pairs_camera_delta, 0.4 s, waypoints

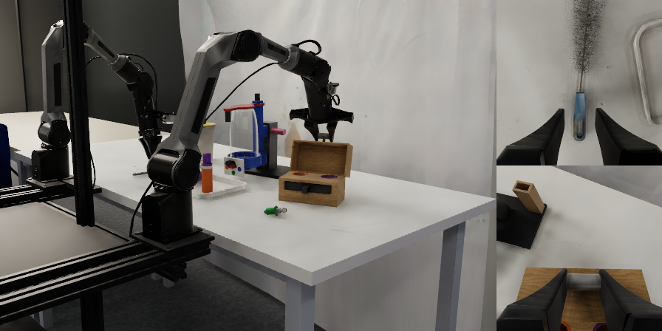R 204 -80 1364, 22 69 69, 92 9 -38, 34. L -292 -33 1570, 15 98 11, 45 3 -89, 35. Camera 349, 0 -98 -20

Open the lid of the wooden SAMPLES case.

R: position x=-1 y=-4 z=-3 rotation rx=-0.6 ry=-0.3 rz=-0.1 grip=+16 | L: position x=+4 y=+12 z=+2 rotation rx=+0.2 ry=+0.2 rz=+0.0 grip=+1
